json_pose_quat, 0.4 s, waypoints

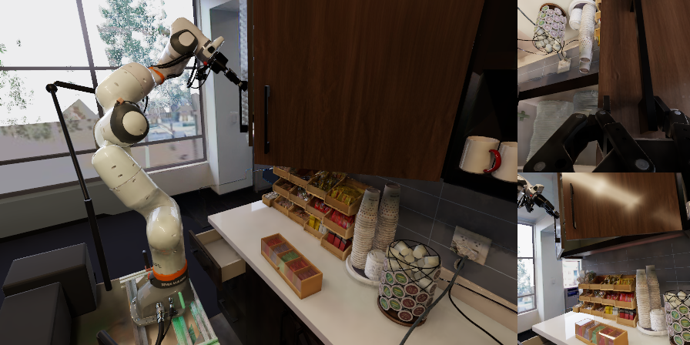R 415 209 847, 66 -32 -68, 42 91 -1, 49. Camera -129 -869 929, 46 81 -36, 87 -50 0
{"arm": {"position": [0.415, 0.209, 0.847], "rotation": [0.387, 0.195, 0.897, -0.092], "gripper": 0.049}}

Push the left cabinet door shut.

{"arm": {"position": [0.491, 0.196, 0.830], "rotation": [0.379, 0.121, 0.916, -0.049], "gripper": 0.048}}
